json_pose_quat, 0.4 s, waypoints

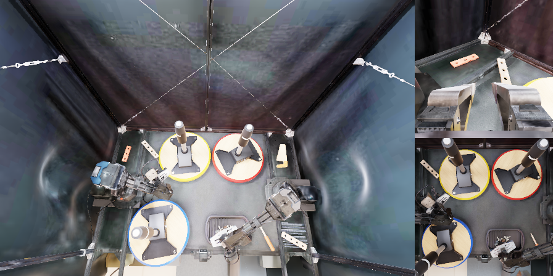R -208 -94 17, 20 8 -98, 41 -91 1, 11. L 105 320 133, 71 60 -37, 67 -74 9, 19. Camera -217 9 1240, 43 -1 -90, 2 -100 2
{"right": {"position": [-0.208, -0.094, 0.017], "rotation": [0.020, -0.971, -0.210, -0.110], "gripper": 0.011}, "left": {"position": [0.105, 0.320, 0.133], "rotation": [0.167, -0.764, -0.323, -0.534], "gripper": 0.019}}

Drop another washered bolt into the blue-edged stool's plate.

{"right": {"position": [-0.214, -0.083, 0.058], "rotation": [0.039, -0.980, -0.185, -0.067], "gripper": 0.000}, "left": {"position": [0.105, 0.319, 0.133], "rotation": [0.166, -0.764, -0.322, -0.534]}}
